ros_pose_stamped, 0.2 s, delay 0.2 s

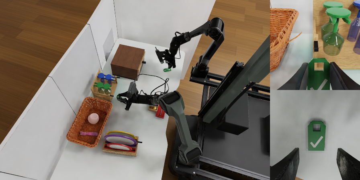R 218 -322 62, 0 0 -100, 53 -85 0, 47. L 465 56 84, 96 4 -29, 4 -100 1, 29. Camera 206 568 1107, 15 -50 -85, -96 -29 0
right_pose: {position: {x: 0.2180, y: -0.3220, z: 0.0619}, orientation: {x: -0.961, y: -0.278, z: 0.002, w: 0.000}}
right_gripper: {position: 0.0472}
left_pose: {position: {x: 0.4648, y: 0.0559, z: 0.0839}, orientation: {x: -0.802, y: -0.021, z: -0.596, w: 0.006}}
left_gripper: {position: 0.0289}

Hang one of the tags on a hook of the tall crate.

right_pose: {position: {x: 0.2180, y: -0.3219, z: 0.0619}, orientation: {x: -0.961, y: -0.278, z: 0.002, w: 0.000}}
right_gripper: {position: 0.0477}
left_pose: {position: {x: 0.4756, y: 0.0596, z: 0.0871}, orientation: {x: -0.793, y: -0.026, z: -0.608, w: 0.016}}
left_gripper: {position: 0.0000}
